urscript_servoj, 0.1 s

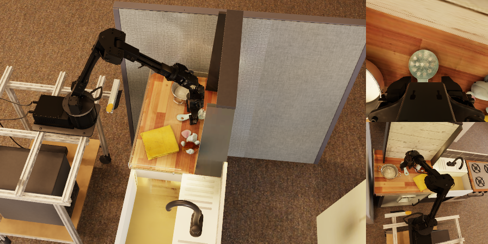R joints 8 28 10 1 53 -8, 354 55 19, 2 0 -100, 30 -95 1, 44. Camera 449 -798 1209, -8 57 -82, 99 15 0
servoj([0.1458, 0.4886, 0.1715, 0.0145, 0.9226, -0.1372])
rq_move(57)

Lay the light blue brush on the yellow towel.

servoj([0.1471, 0.4992, 0.1737, 0.0191, 0.9171, -0.1387])
rq_move(255)
